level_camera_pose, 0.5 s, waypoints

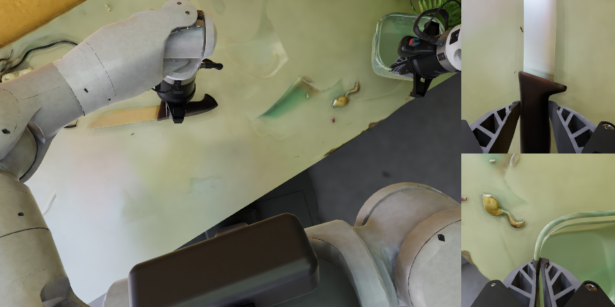R 362 733 299, -23 96 17, 21 -12 97, 2. L -125 762 219, -20 96 -20, -12 18 98, 29. Camera 812, 0 99 16, 100 0 0
R591683325477596517521488597002 L469691305480596480488518598029

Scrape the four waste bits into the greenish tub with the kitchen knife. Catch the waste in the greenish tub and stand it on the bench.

R591683325477596517522488597000 L474689302476597490508512599000
